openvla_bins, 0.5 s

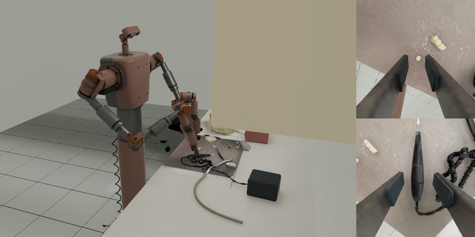R 99 188 1835, 32 85 41, 30 32 -90, 48. L 99 139 1988, 0 94 35, 25 34 -91, 26. Camera 859, 0 -94 -34

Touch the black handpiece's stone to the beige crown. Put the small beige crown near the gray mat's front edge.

128 120 125 128 128 128 157 128 120 124 128 128 128 85
